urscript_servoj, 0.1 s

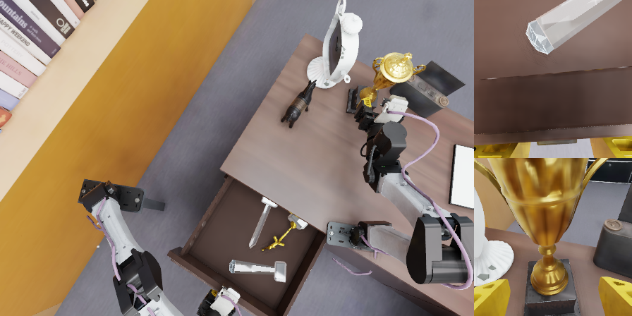R joints 10 78 25 37 16 4, 388 -373 150, 96 -10 -26, -10 -100 1, 65. L joints -131 158 131 -71 -24 -107, -264 -5 -71, 39 -17 -90, -43 -90 -2, 43. Camera -20 -16 958, 22 4 -98, 16 -99 0
servoj([0.1804, 1.3652, 0.4447, 0.6426, 0.2733, 0.0656]) # right
rq_move(80) # right
servoj([-2.2870, 2.7582, 2.2799, -1.2327, -0.4188, -1.8637]) # left
rq_move(138) # left

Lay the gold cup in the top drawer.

servoj([0.1781, 1.3796, 0.4281, 0.6688, 0.2533, 0.0664]) # right
rq_move(78) # right
rq_move(137) # left
